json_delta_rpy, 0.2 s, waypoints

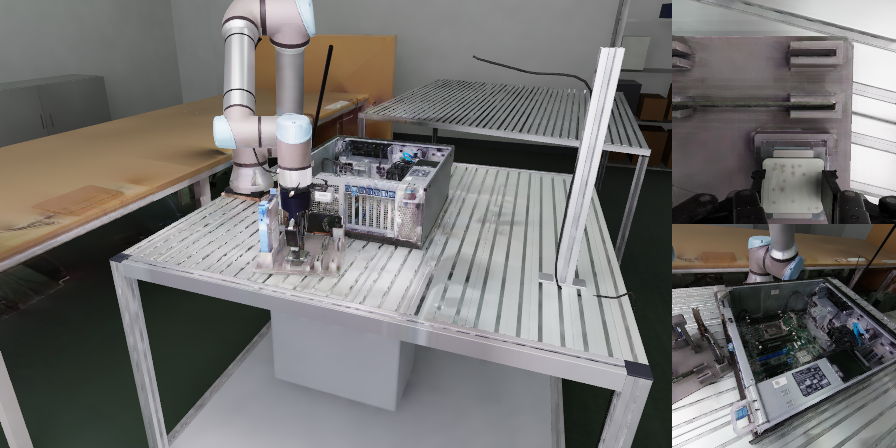R 381 -430 42, 0 1 -100, 24 -97 -1, 40. Camera 851 -1372 570, -33 85 -40, 93 37 0

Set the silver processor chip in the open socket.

{"arm": {"position": {"x": -0.2, "y": 1.0, "z": 72.3}, "rotation": {"roll": -0.3, "pitch": -0.2, "yaw": 0.0}, "grip": 0.00}}
